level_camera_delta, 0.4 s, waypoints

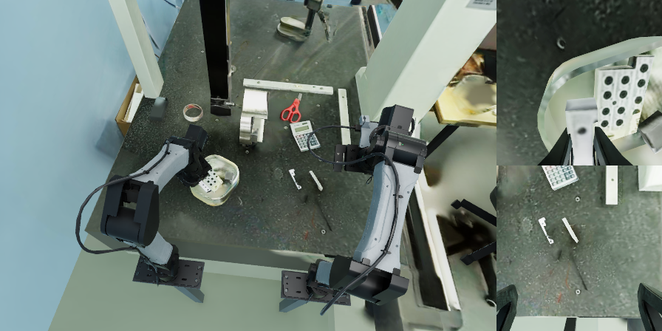R 302 627 397, 2 89 46, 100 2 -9, 98. L -153 851 460, 4 99 15, 73 -13 67, 19. Camera 932, 2 85 52, 100 -2 0

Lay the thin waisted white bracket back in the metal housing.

R500500500 L499527500490502502486
